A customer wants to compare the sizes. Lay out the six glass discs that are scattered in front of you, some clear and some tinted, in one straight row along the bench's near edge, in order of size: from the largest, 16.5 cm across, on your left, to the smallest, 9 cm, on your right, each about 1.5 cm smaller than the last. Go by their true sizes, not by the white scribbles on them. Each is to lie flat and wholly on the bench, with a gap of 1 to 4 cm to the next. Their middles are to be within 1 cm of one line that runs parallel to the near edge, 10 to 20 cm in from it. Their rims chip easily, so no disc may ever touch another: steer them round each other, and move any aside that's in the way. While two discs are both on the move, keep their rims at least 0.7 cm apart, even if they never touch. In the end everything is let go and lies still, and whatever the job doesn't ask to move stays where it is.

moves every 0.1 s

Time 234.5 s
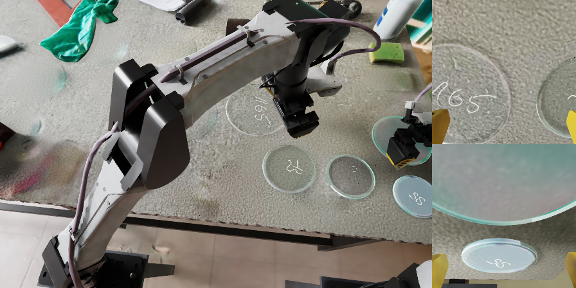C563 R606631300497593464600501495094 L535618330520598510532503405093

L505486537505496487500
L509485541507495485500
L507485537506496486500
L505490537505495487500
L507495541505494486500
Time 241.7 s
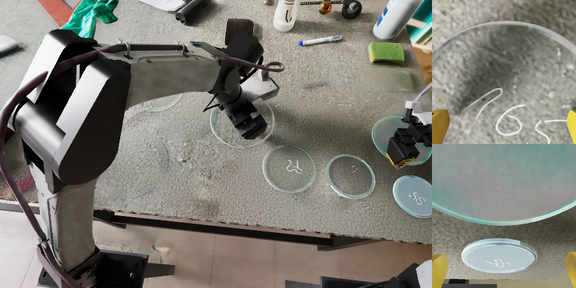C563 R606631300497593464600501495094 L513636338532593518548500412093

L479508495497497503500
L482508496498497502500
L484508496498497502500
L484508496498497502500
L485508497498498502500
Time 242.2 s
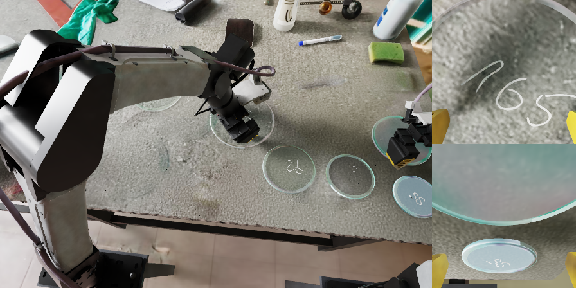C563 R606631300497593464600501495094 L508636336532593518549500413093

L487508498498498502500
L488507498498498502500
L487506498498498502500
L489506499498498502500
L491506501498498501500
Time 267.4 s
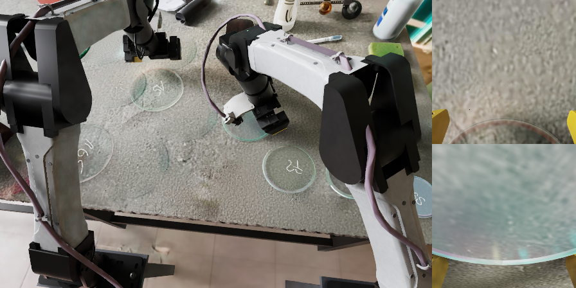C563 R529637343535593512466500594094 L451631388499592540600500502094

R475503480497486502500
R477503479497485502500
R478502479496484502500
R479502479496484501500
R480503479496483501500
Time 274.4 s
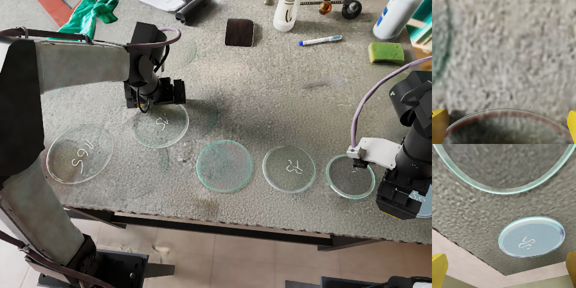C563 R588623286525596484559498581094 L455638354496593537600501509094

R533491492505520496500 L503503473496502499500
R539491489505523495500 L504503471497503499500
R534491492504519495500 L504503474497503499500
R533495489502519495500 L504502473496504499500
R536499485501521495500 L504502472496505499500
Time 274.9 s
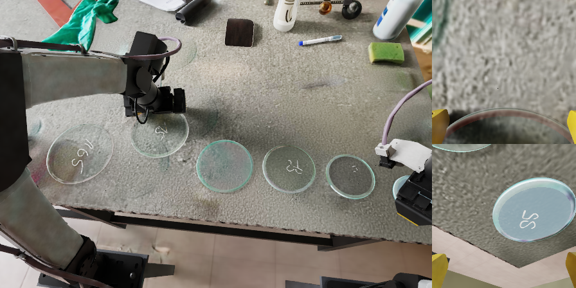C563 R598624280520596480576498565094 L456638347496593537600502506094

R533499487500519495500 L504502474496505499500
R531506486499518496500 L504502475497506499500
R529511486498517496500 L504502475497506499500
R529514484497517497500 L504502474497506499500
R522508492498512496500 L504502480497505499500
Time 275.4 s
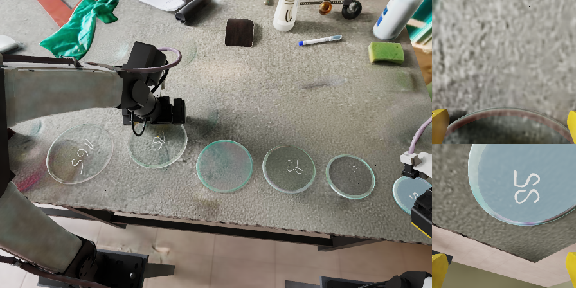C563 R606628273512595471587503549094 L456637340497593537600502502094

R519506493498510496500 L504502479497506499500
R517507493498509496500 L504502476497506498500
R517508492498509496500 L503502474497506498500
R515504495498507495500 L503502477497506498500
R514500499500506494500 L503502480497506499500
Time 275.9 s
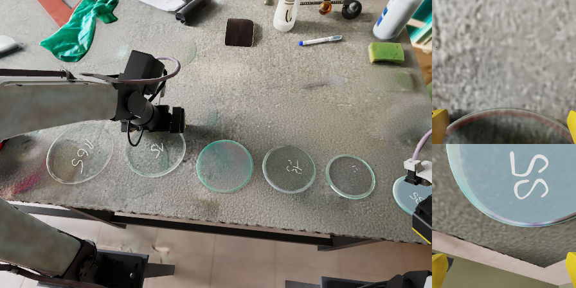C563 R607632270509594467590507544094 L456637335499593537600502497094

R514498501500505494500 L504502481497505499500
R514498501501505494500 L503502481497505499500
R514497501501505494500 L503502483497504498500
R514497501501505494500 L503501484497504498500
R512497501500503495500 L503501484497504498500
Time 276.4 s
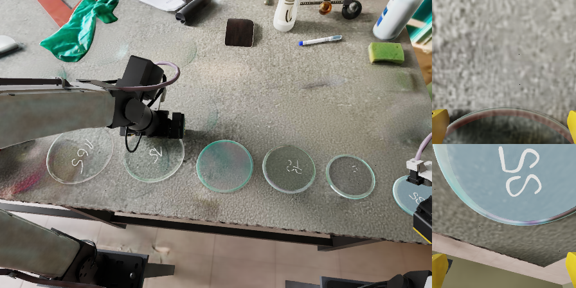C563 R608632269509594467591506541094 L456637332500593537600502494094

R510497502500502495500 L503500486497503499500
R508497503500501496500 L503501488497503499500
R506496504 L503501490497502498500
R504497504 L503500490497502498500
R502498502 L503500490497502498500
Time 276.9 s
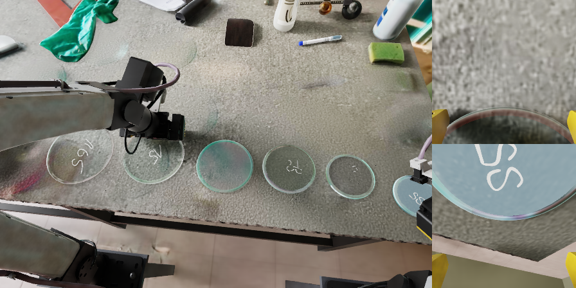C563 R610631270512594467592502540094 L456637331500593537600502493094

L503500490497502498500
L502500493
L502500495
L502500496
L502500497
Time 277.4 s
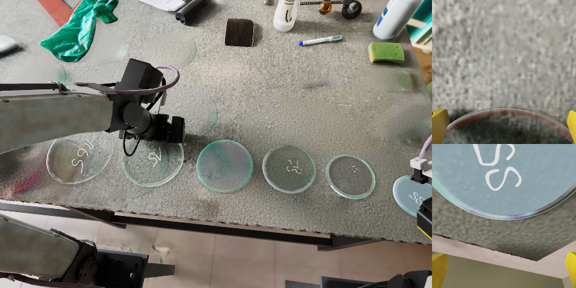C563 R610631270512594467592502540094 L456637329501594535600502492094

L502500498
hold
hold
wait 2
R500508501500500500473 L503491513506500499500
R500516501500500500473 L504483526513500498500
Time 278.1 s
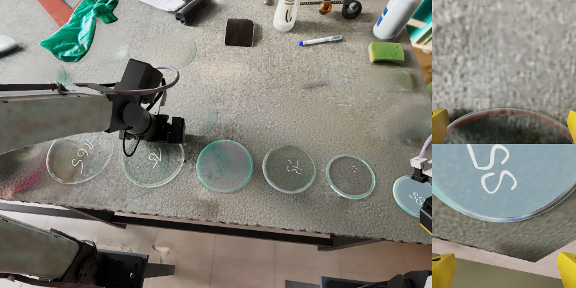C563 R611632271513594469592500540074 L457637329503593536600500491094

R498518499499500501487 L504480529514500498500
R494516493497500503500 L503469530515499499500
R492514490497500503500 L501458530514499499500
R493514491497500503500 L502446535517499499500
R492512491497500503500 L502449535516499499500
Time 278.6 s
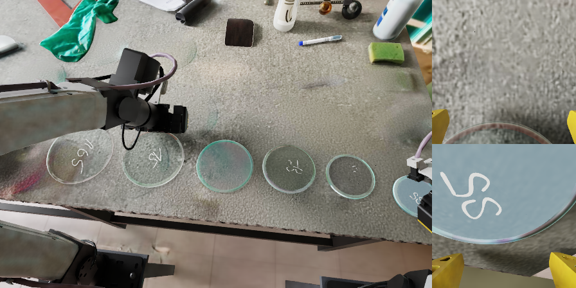C563 R612636272514594470592499540068 L460630335508589545599497490094

R492510490497500503500 L494456525513497500500
R493508490497500503500 L485463513508495502500
R493507491497500503500 L475464504505493503500
R493506492497500502500 L466462502505490503500
R493506492497499502500 L469464506506491503500
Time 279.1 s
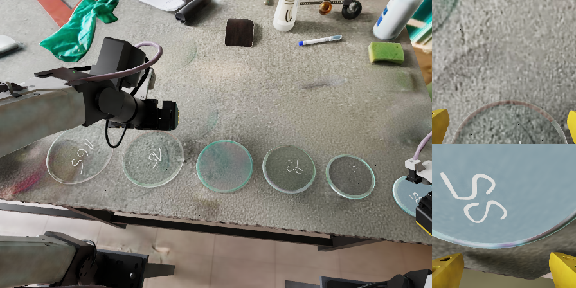C563 R611637271513594469592500539068 L454623330505591542600498495094

R494505493 L474468509506492503500
R496503496 L478472510506493503500
R496504499 L483475514507495503500
R495505502 L488476518509496503500
R492504508 L491478519509497503500
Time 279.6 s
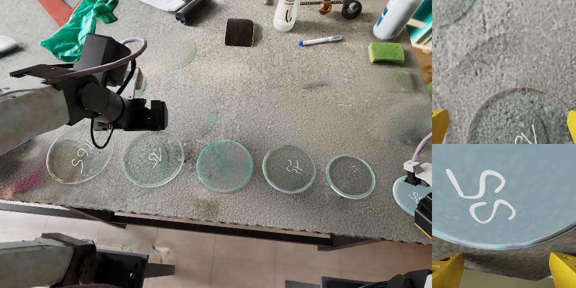C563 R611637271514594468592500540068 L450620328502592540600498499094

R490504514 L491478518508497503500
R488503520500503502500 L491478518508497503500
R485503526502506503500 L491478519509497503500
R484503530504508504500 L492483515507497503500
R485504529505510504500 L494490510505498502500
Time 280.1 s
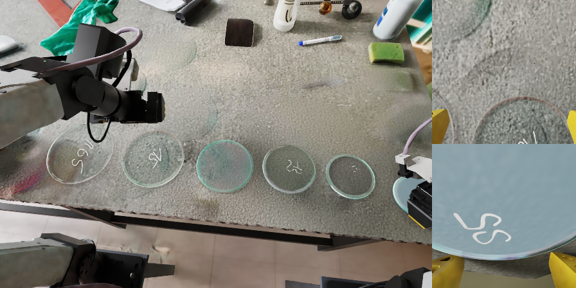C563 R610637275515591462593500538068 L448616331500589545600500501094

R486504526505510504500 L496495506503499501500
R487504521506508504500 L498497503
R487504521506506504500 L500498501
R487504522506506504500
R487504523505506504500
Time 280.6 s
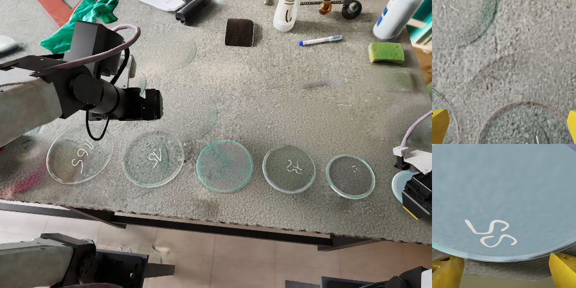C563 R608637278513591461595500532068 L447615332499589546600501501094

R488504522505506504500
R488502521506505503500
R489500520506503503500
R489501518505503504500
R491501515504502503500
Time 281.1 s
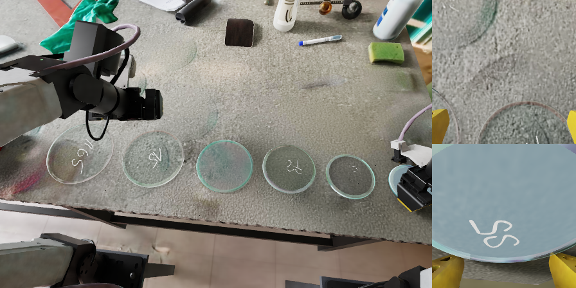C563 R607637282511592463596500529068 L447615332499589546600501501094

R493501512504501503500
R493501511504501503500
R493501511503501503500
R493501511503501503500
R494501510503500502500
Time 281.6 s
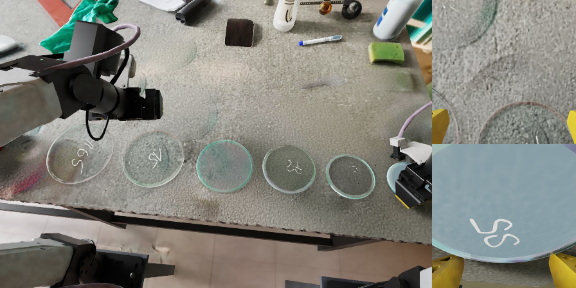C563 R606637283510593464596500528068 L447615332499589547600501501094

R496501506
R497501504
R497501504
R497501503
R497501503
R498501502
R498501502
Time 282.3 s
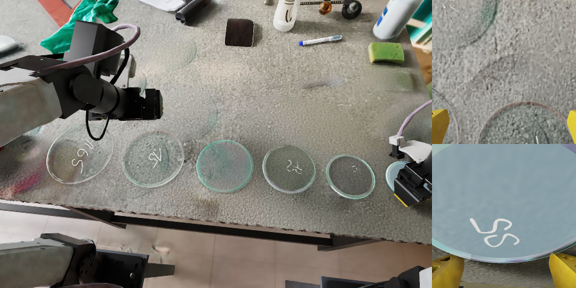C563 R606637284510593465596500528068 L447615332499588547600501501094

R505487496498500498527
R512473489495500494527
R517463489496500492514
R520457490499500490500
R519459497501498490500
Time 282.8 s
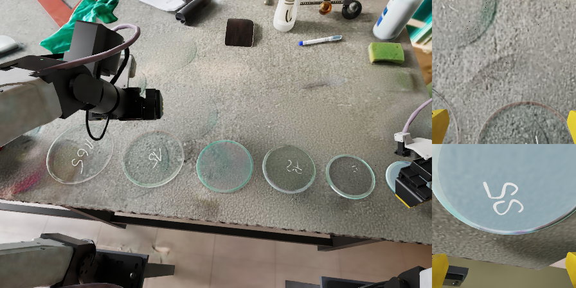C563 R606630283509592461596503528094 L447615332499589547600500501094

R516464499500497491500
R513464504495495494500
R511460507493493496500
R512468510494492496500
R510479506494493496500
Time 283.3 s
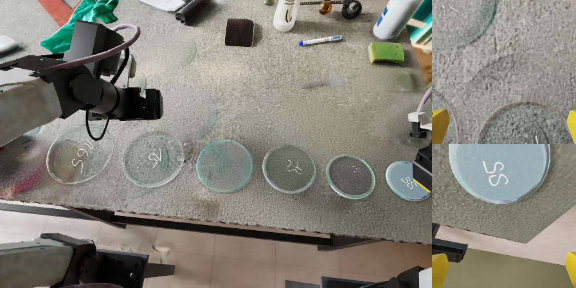C563 R607618287510591459595504531094 L447615332499589546600500501094

R510487499494495496500
R510490496495496495500
R510492495496496494500
R510492494496496494500
R510492494496497495500
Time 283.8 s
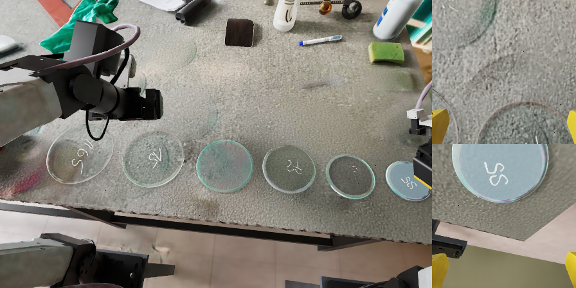C563 R607617288511590458594504533094 L447615332499589547600500501094

R510492493496497495500
R509494495497497495500
R507496496498498496500
R505497497
R502498498
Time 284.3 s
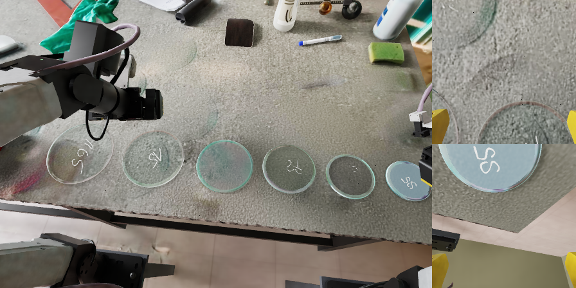C563 R609615287516588455593501536094 L447615332499589547600500501094

R501498499
hold
hold
hold
hold
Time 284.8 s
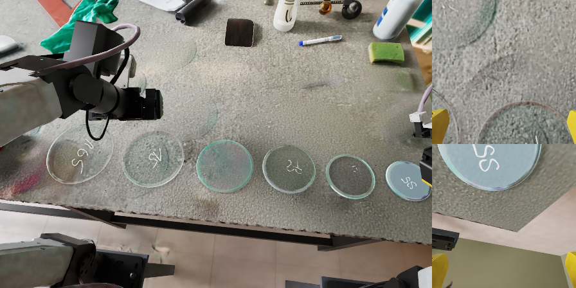C563 R609615287516588455593501536094 L447615332499589547600500501094

hold
hold
hold
hold
hold
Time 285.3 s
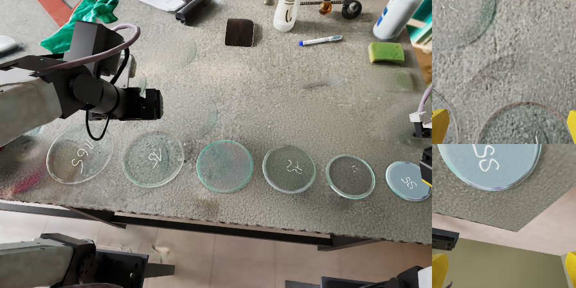C563 R609615287516588455593501536094 L447615332499589547600500501094

hold
hold
hold
hold
hold
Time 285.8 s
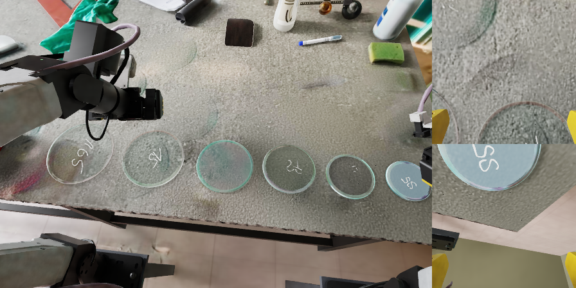C563 R609615287516588455593501536094 L447615332499589547600500501094

done
